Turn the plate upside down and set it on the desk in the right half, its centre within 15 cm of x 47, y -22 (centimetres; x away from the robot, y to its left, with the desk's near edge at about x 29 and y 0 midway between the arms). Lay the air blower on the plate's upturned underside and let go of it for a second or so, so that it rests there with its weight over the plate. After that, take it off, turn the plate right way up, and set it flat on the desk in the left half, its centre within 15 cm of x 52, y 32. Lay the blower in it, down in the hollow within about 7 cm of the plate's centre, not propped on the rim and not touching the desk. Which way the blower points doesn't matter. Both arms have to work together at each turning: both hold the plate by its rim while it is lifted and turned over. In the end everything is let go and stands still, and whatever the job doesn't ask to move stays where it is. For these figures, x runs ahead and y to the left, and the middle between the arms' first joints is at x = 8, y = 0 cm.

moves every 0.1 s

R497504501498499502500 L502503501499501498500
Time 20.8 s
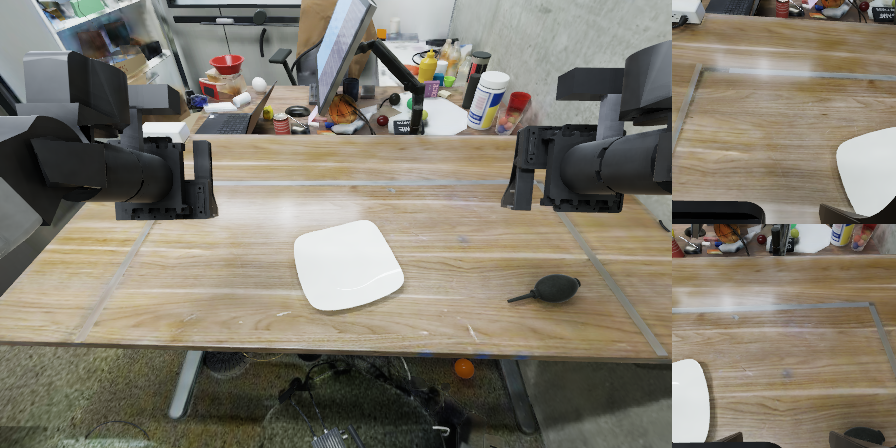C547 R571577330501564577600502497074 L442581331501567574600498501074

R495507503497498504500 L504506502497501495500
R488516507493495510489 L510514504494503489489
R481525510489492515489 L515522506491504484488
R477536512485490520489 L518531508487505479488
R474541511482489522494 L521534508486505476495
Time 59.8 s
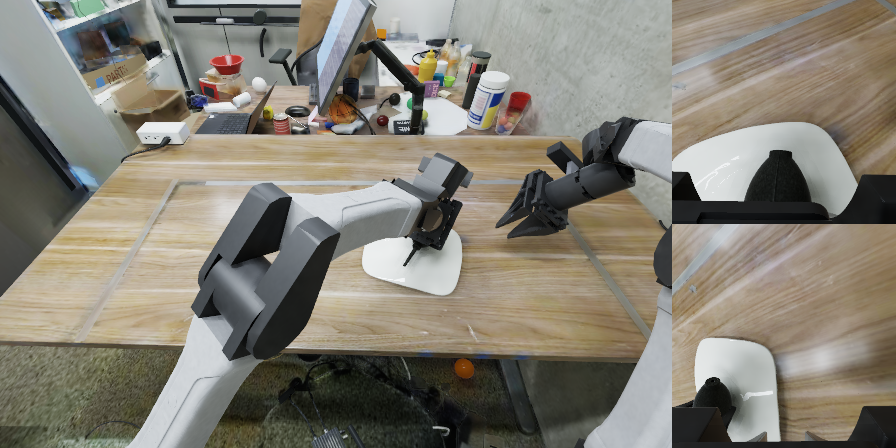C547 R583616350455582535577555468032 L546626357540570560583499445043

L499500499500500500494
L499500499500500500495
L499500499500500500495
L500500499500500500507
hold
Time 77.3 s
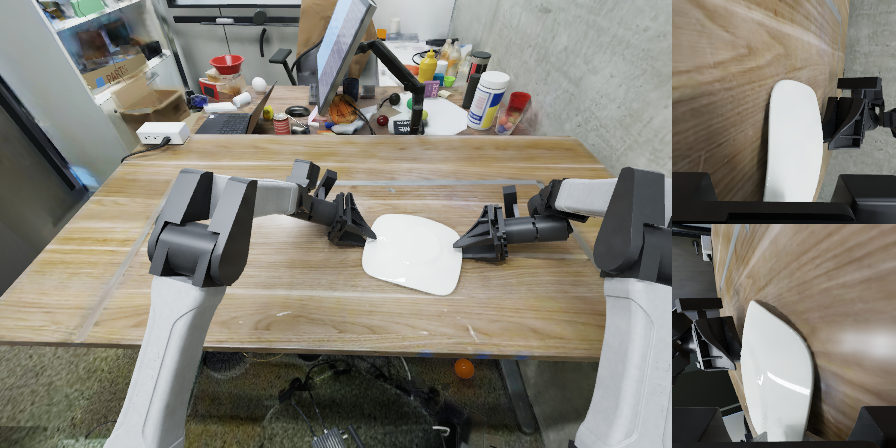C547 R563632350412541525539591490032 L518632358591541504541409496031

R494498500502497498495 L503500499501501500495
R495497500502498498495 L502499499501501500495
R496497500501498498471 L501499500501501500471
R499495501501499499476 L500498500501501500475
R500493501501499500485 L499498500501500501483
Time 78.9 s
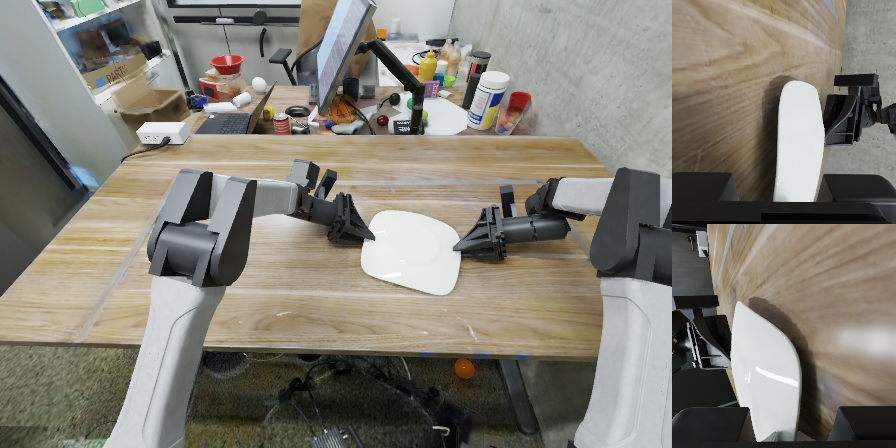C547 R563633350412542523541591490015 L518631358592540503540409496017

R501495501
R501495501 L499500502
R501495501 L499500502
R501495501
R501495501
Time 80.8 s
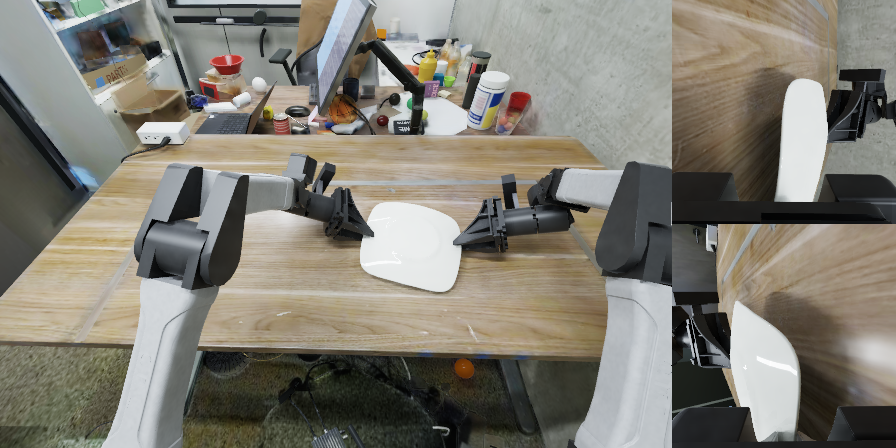C547 R561626351412542524543590502014 L516626357592540505540409487017

R477468505525489502490 L479469496524505496490
R474472505527487503490 L476472496525505496490
R472475505528487503490 L475475495525506497490
R471478506528486503490 L474476494526506498490
R470479506528486503490 L474477494526506498490
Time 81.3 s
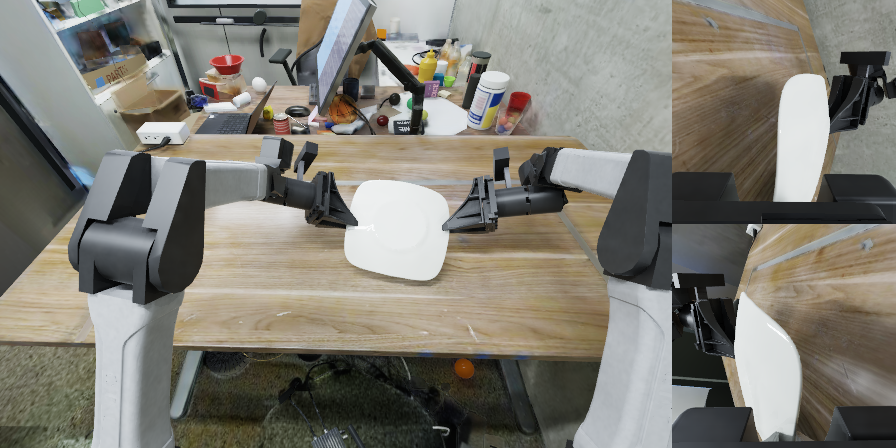C547 R552616353409535522541584535013 L507615356592537513539417461016

R468479506528486504490 L473478492526506499490
R467479506529486504490 L472478494527506499490
R465481505528486504490 L471479494527505500490
R464482504527485504490 L470480494527505501490
R463485504527485504490 L470482494527504502490
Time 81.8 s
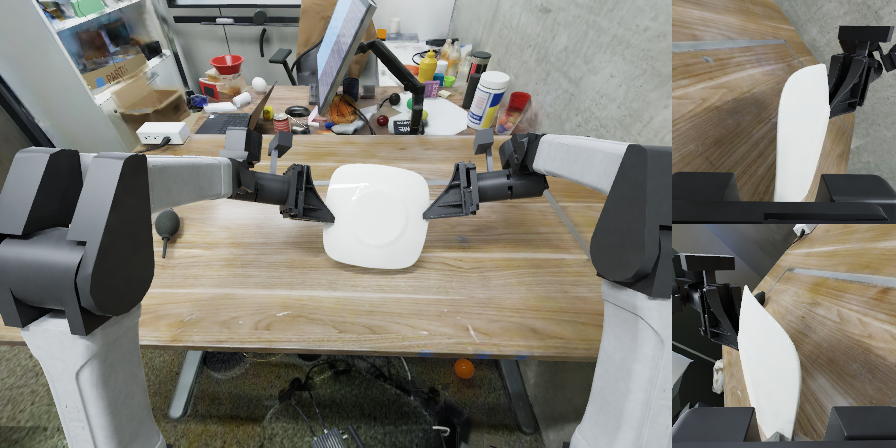C547 R541608355406529517533566567011 L495608354591536521541434437016

R462487503526485504490 L470483494527504502490
R461487503527485504490 L469485493527504503490
R460488502526485504490 L469485494527504503490
R460490501525485504490 L469486495527503504490
R459492500524485504491 L468487495527503505490
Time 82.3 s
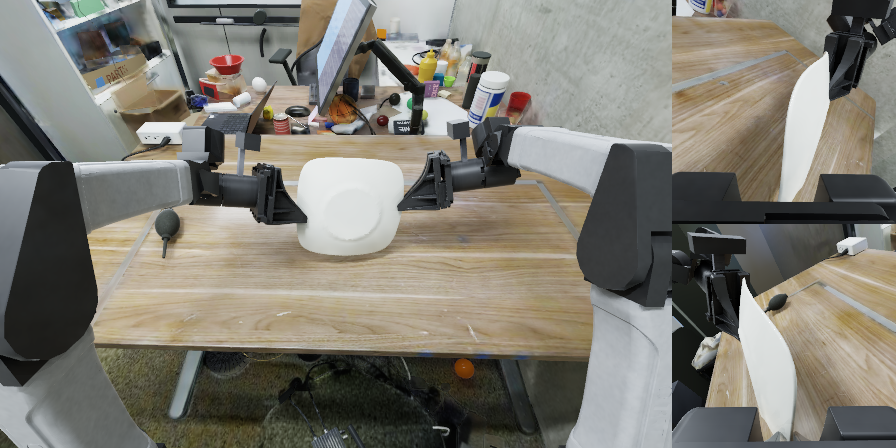C547 R527604357404526510520539590010 L481604351588535531544458420015

R459496498524485503491 L468489495528503505490
R459498497523485503491 L468489496528503506490
R459501497523485503491 L469490496528503506490
R459502498523485503492 L469490498530503507490
R460505497523485502492 L470490498530503507490
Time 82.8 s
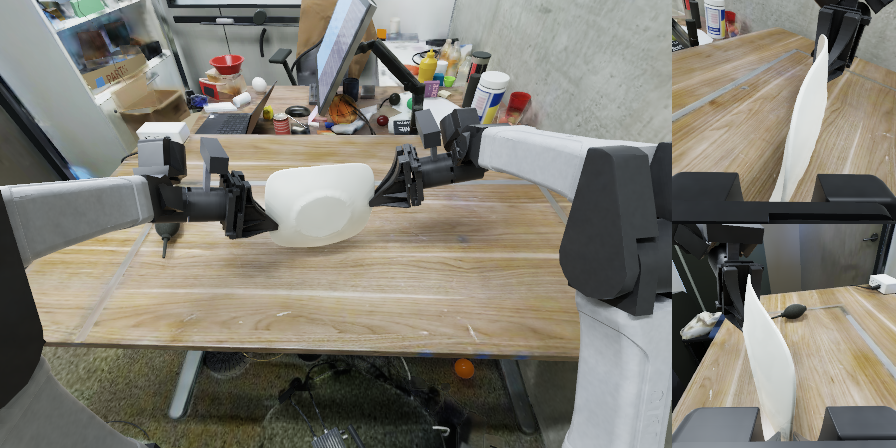C547 R513601358403524501503507600009 L468605347584536540548485413013

R460507497523486502492 L470490500531503508490
R461511498523486501492 L470490503532504509490
R462514498523487501492 L471490503533504510490
R463517498522488500492 L472491503534505510490
R464521499522488500492 L473491503534505511490
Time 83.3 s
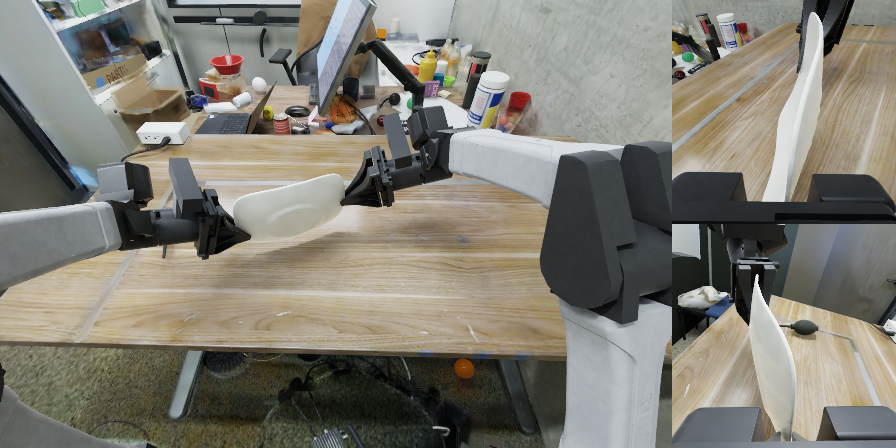C547 R498600358403525493486474596008 L455608344579536550547515413011

R465526500522488500493 L474491503534505512490
R466529501524489500493 L475492502533506512490
R466535502524489500493 L476494501532506513491
R467541503524489499493 L477496501531506514491
R469544505525490499493 L480497500531506515491
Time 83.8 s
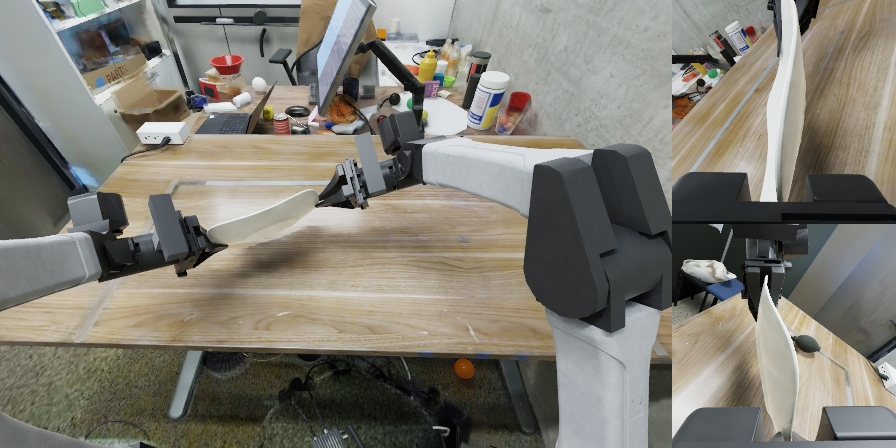C547 R486600357404527488475445580008 L443613341573536558539547421008

R470549506525490499493 L481497500531506516492
R471553507525491499493 L482499499529506517493
R472556508526491499493 L483500500529505518494
R474559509527492499493 L486501500528506519494
R476560510528493499493 L489504500527506520495
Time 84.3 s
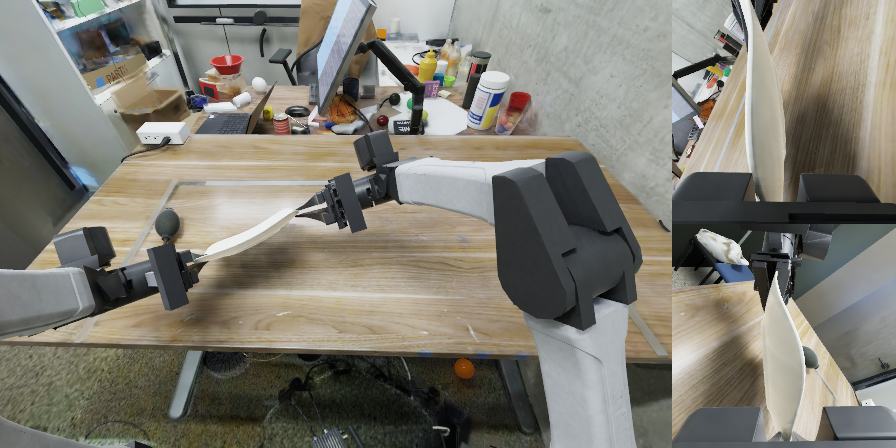C547 R476607356405528484468423555007 L434620339563540567522573435005

R478561510527494499493 L492506501526507520495
R480562510526495499493 L495510501525507519495
R485560509521496499509 L500510502521507514514
R488556509518498499500 L503507502518507511500
R492548509513499499526 L506501505516507506526
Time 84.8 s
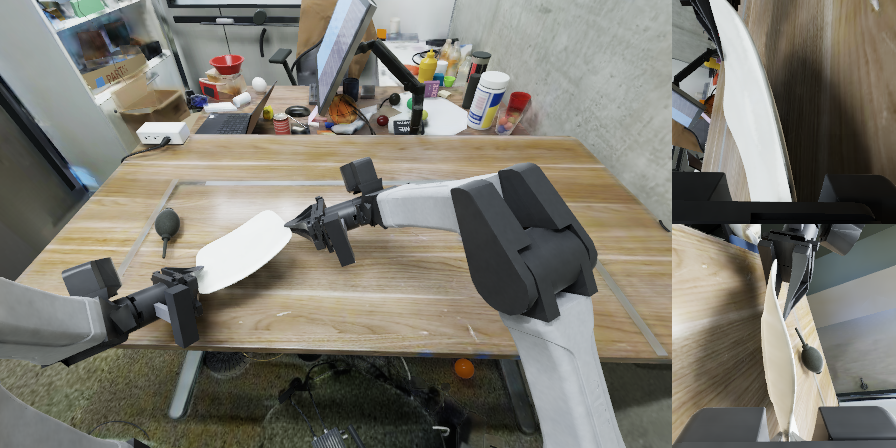C547 R470617357406531486466411530012 L429630336555543572504584446023

R496543506507500498527 L505496507514506504510
R500544504502501497515 L502493508513505502507
R503547503498501496500 L501496505510504500500
R510548506496503496500 L494495501509501499500
R517548510494504496500 L488494498507498498500
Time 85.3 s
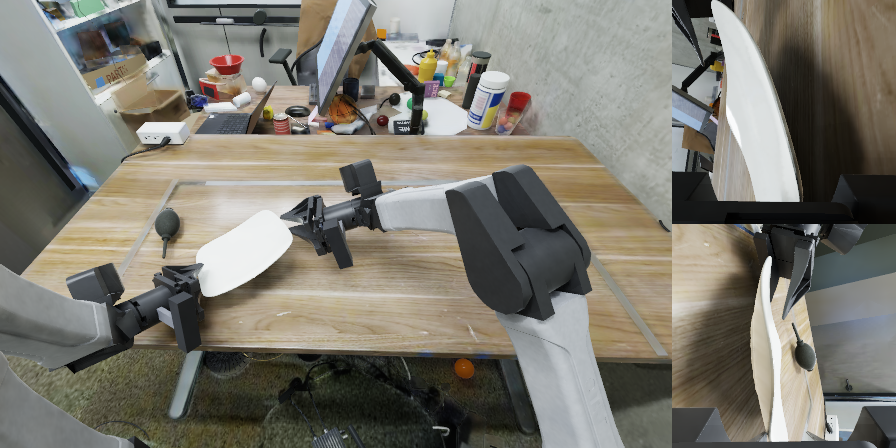C547 R469617359405530489468408522033 L428631338554540574500588452032

R522538513494506496500 L481485497505495497500
R529528519494507496500 L477477497504492496500
R531517520493508496500 L482468501502490493506
R530505518493507496500 L489461505499488489506
R526497514493506496500 L494463509496486485509
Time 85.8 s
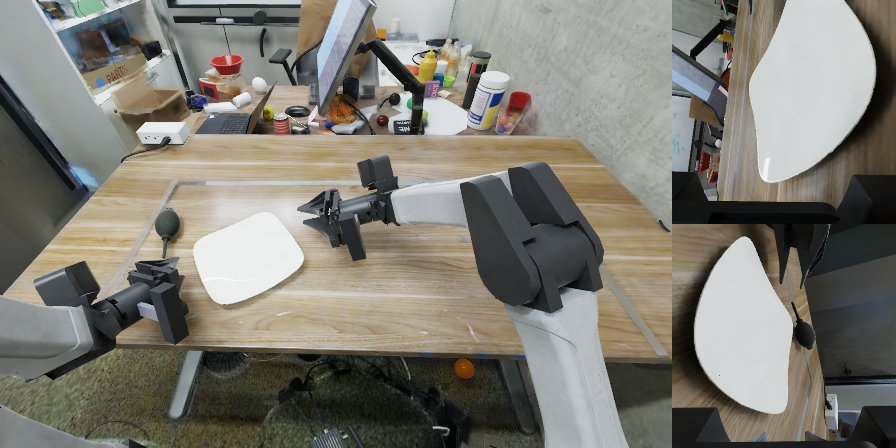C547 R478617366405530496470408525033 L418624337541541582508587452039

R522488512494506496500 L495468512494483482505
R516489510495504497500 L497473514492482479510
R512498507495503497500 L499477513491481478506
R508512504493503496500 L497478513491480478510
R507522500491502496500 L497479512492480478505
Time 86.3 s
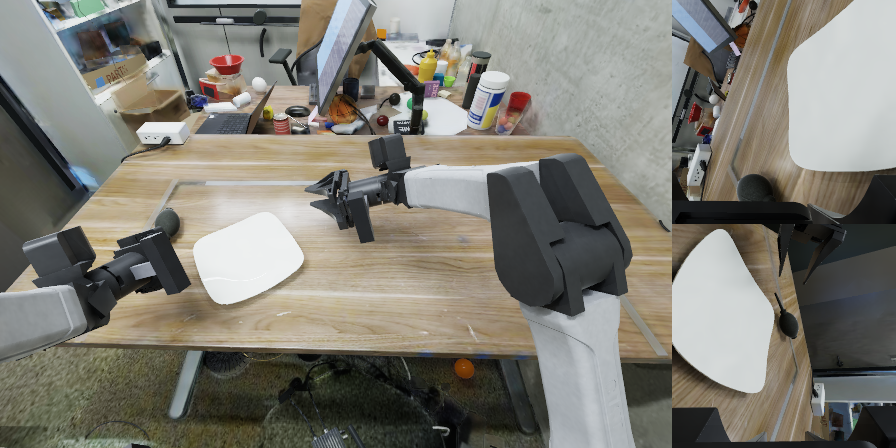C547 R482607369404530499471407524033 L413615342525545586535578449054

R506524499491502496500 L497481512492480478509
R506523500492502496500 L498483511491479478505
R506522500492502496500 L499484512492480479510
R506522500492502496500 L500485512492480479506
R505521501493502496500 L500489511492480479510
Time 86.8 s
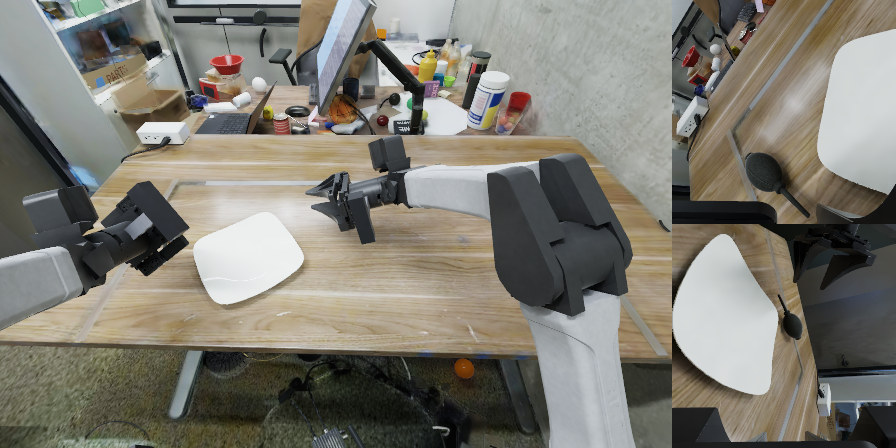C547 R483608369405531499470409527033 L409609346509552585562564455069

R504518502495502497500 L500493511491479478505
R502516503497501498500 L501499511491479477500
R501515502 L501506511489480477500
R500514501 L502509510489480477500
R500512500 L503509511490480477500
